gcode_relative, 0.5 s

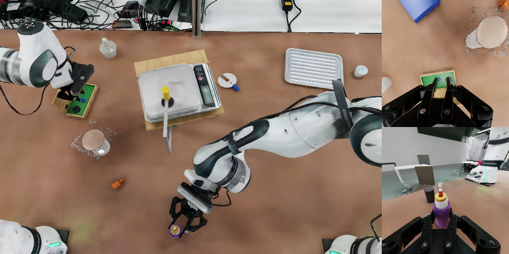R 66 60 48, -75 53 -40, 58 81 -1, 41. L 543 460 122, -1 0 -100, -94 34 1, 30. Camera 3 0 1023, 42 2 -91, 3 -100 -1

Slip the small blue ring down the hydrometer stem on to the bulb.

T1 G91 G1 X0.0 Y0.0 Z0.0 A0.0 B0.0 C0.0 S0.0
T2 G91 G1 X14.4 Y14.1 Z-13.3 A0.2 B-0.3 C3.9 S29.3
